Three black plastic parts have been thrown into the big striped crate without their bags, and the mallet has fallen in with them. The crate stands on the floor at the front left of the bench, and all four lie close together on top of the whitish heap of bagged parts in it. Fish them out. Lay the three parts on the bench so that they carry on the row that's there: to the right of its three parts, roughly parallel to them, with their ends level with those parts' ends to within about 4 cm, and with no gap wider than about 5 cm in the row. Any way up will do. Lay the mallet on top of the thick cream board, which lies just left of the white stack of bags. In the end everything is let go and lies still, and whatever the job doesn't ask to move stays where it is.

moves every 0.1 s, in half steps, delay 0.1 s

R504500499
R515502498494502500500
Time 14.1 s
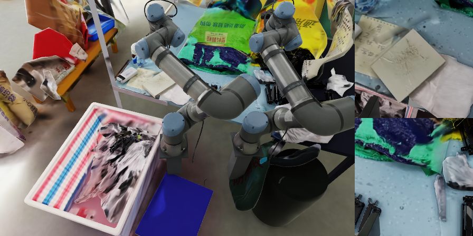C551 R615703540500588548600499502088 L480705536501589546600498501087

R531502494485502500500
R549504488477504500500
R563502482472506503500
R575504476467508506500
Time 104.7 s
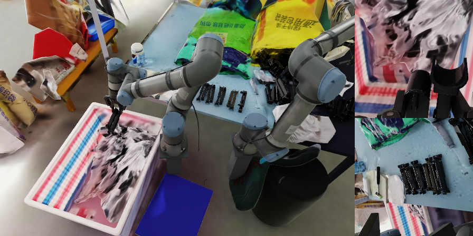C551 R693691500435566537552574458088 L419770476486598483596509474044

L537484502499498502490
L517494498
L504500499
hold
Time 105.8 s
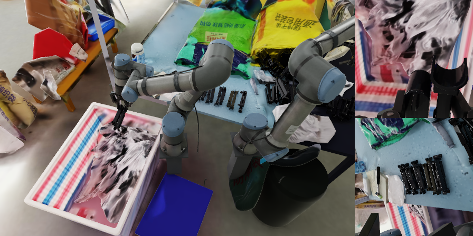C551 R693691500435566537552574458088 L424767481486598483596509475044

L515486591503502495490
L523484608503502495490
L535484625505502495490
L550486639503500495490
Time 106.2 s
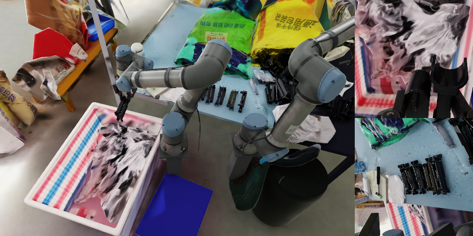C551 R693691500435566537552574458088 L428764500489598485596507474044

L566486648502502492490
L587488657500502492490
L608490661500502492490
L634496664498500493490
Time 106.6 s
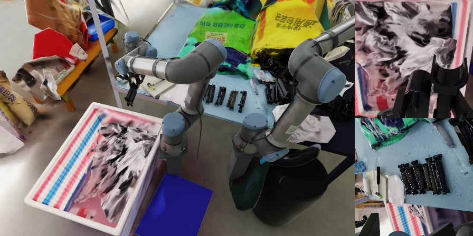C551 R693691500435566537552574458088 L442762527493599487596503473044

L659500658496500493490
L684504650491500494490
L706506635491500496490
L730512617488502499490
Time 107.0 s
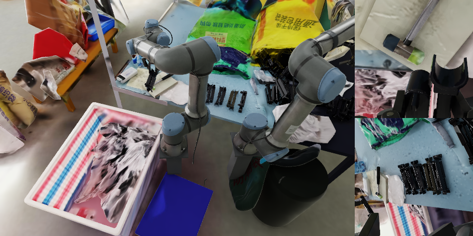C551 R693691500435566537552574458088 L473762555497598482596498474044

L748516595489502501490
L763522570487502503490
L772524543488500505490
L776530513487500509490
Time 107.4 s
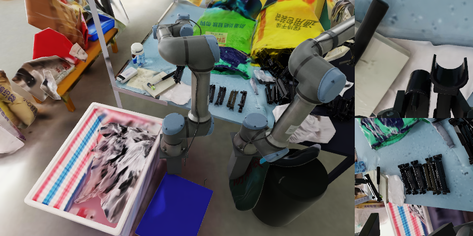C551 R693691500435566537552574458088 L520766569496597475596497473044

L773532486489500511490
L767536459489502511490
L757536438491502512490
L739538417490502514490
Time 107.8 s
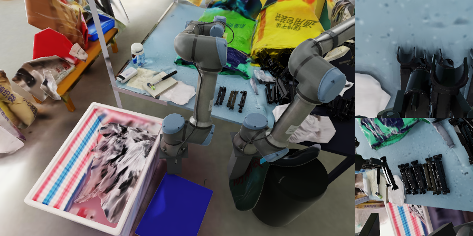C551 R693691500435566537552574458088 L562771565489595469596502472044

L718536403492502516490
L696536393494502515490
L672534390498502516490
L644532393498502514490
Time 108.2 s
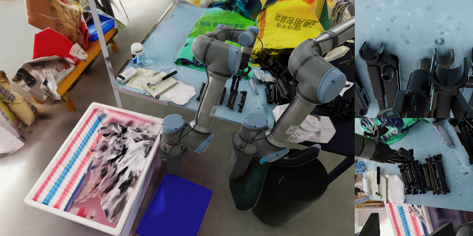C551 R693691500435566537552574458088 L601778548480592466595510471044

L617526403499502512490
L592522417498500508490
L566516437500500506490
L539510461
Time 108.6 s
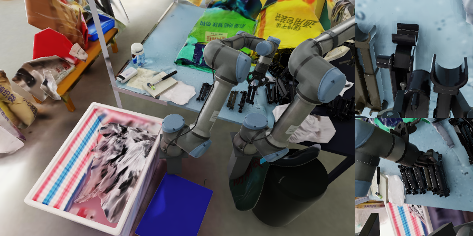C551 R693691500435566537552574458088 L623783530473590465594516470044

L517504482
L503502495
hold
hold
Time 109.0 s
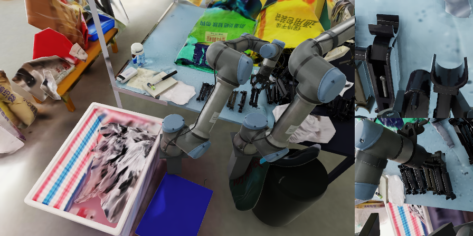C551 R693691500435566537552574458088 L625783528473590465594517470044

hold
L502512501
L502524501
L502534501502500501490
L502534501
L502526501504502501490
L500526500
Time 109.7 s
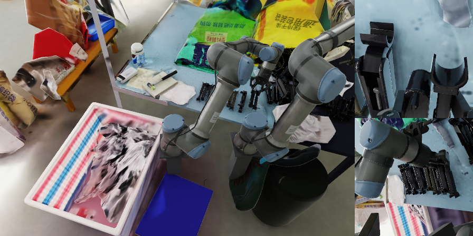C551 R693691500435566537552574458088 L625788528473590466594517470044

L500528500
L500534500
L500534500
L498534499
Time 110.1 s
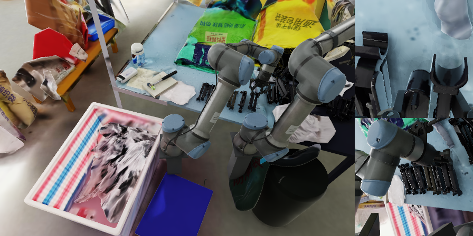C551 R693691500435566537552574458088 L625794528472590467594518470044

L500524500
L500518500
L500514500
L500510500500500500517
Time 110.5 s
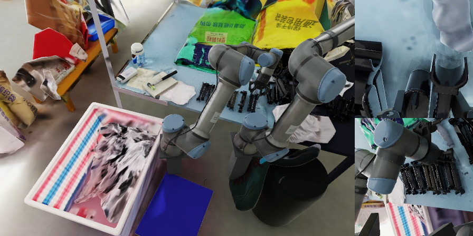C551 R693691500435566537552574458088 L625798528472590467594518470044

L498506499500500500517
L500500500500500500517
L500500500500500500513
hold
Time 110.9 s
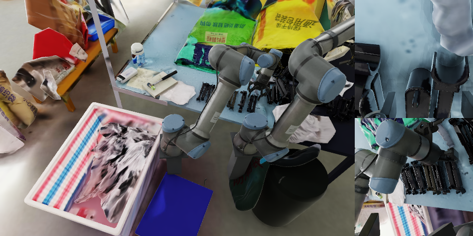C551 R693691500435566537552574458088 L625799528472590467594518470060

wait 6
L501488502
L503476503
L503468505
L505466505
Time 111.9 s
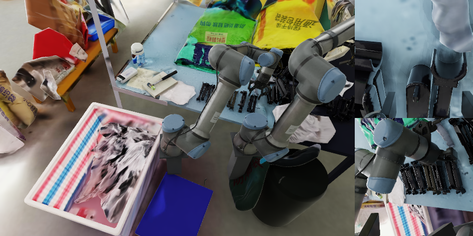C551 R693691500435566537552574458088 L626796529472590467594518470060

L505466505
L504464507
L503464505
L505464505
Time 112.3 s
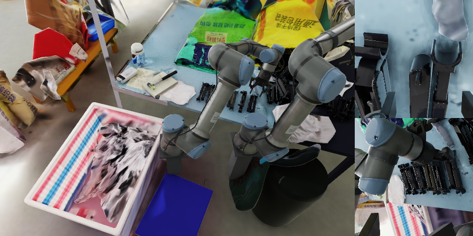C551 R693691500435566537552574458088 L627790529472590467594518470060

L503476505
L501476502500500500527
L499474502500500500527
L499464502500500500526
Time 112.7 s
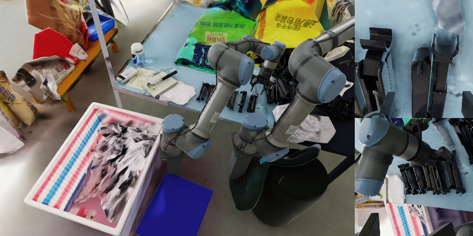C551 R693691500435566537552574458088 L627786530472590467594518470068

L499464502501500498513
L500474500
L500486500
L500496500
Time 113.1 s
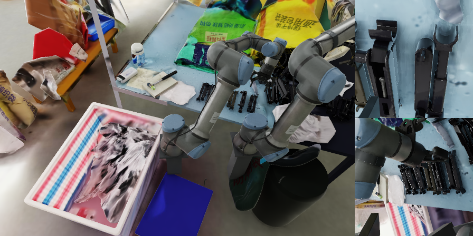C551 R693691500435566537552574458088 L627781530472590467594517470087

hold
hold
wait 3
L487462503
L454378500
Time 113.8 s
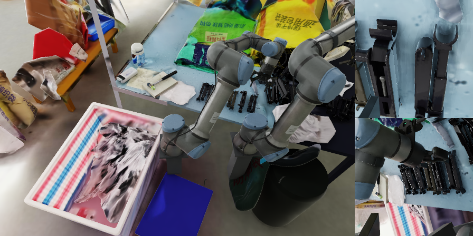C551 R693691500435566537552574458088 L626780530473590467594517470087

L421302494
L420314489
L455400492
L488474499
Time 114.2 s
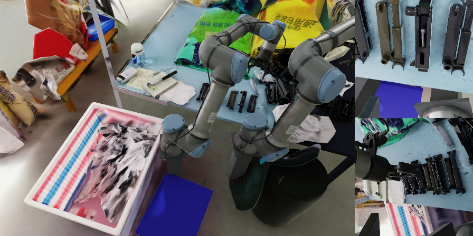C551 R693691500435566537552574458088 L614750528473590467594517470087

hold
hold
hold
hold
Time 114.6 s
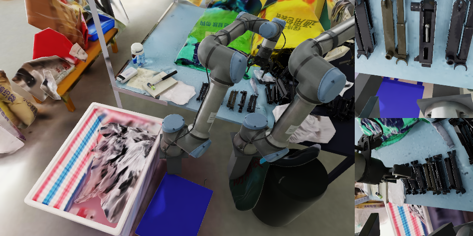C551 R693691500435566537552574458088 L614750528473590467594517470087

hold
hold
hold
hold
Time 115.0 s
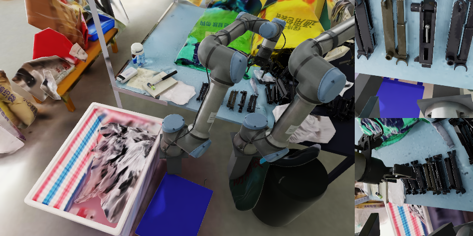C551 R693691500435566537552574458088 L614751529473590467594517470087

hold
hold
hold
hold
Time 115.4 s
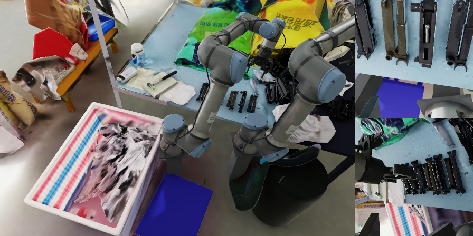C551 R693691500435566537552574458088 L615751529473590467594517470087

done
